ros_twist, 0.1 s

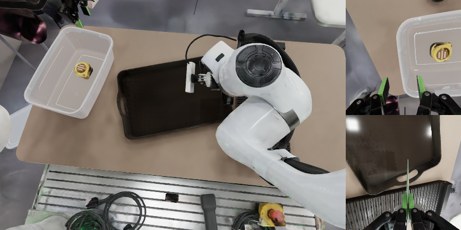R 514 -120 287, 42 -2 -91, 90 8 42, 2. L 712 371 302, 0 0 -100, -98 19 0, 53. Camera 162 -2 889, 36 4 -93, 11 -99 -1

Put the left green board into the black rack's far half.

right_twist: {linear: {x: 0.186, y: -0.218, z: 0.028}, angular: {x: -0.13, y: 0.78, z: -0.17}}
right_gripper: {position: 0.000}
left_twist: {linear: {x: 0.011, y: -0.001, z: -0.028}, angular: {x: 0.01, y: -0.04, z: 0.00}}
left_gripper: {position: 0.051}
